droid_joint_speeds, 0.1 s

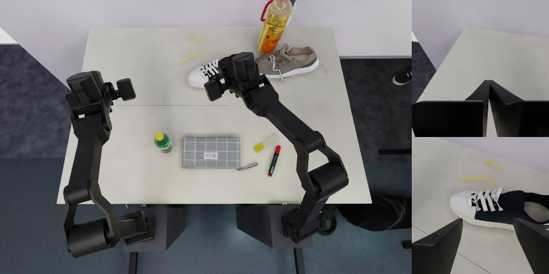R joints 24 114 85 -10 -2 -4, 508 -24 174, 70 34 -63, 46 -89 3, 55. L joints 14 90 62 -6 0 0, 449 366 215, 80 21 -56, 25 -97 0, 0. Camera 63 54 866, 30 -2 -95, -2 -100 1

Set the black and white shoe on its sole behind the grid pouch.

[-0.43, 0.59, 0.91, -0.46, -0.06, -0.13, 0.35, 0.00, 0.00, 0.00, 0.00, 0.00, 0.00, 1.00]
